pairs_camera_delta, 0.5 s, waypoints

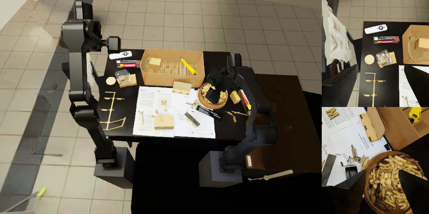R 251 -91 958, -35 13 93, 55 -77 32, 45. L -248 -244 799, 0 -10 99, 100 2 0, 67. Camera 934, 1 -46 -89

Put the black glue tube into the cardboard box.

R: position x=+10 y=+111 z=+19 rotation rx=+1.4 ry=-3.4 rz=-4.3 grip=+1 | L: position x=+0 y=+0 z=+0 grip=-1
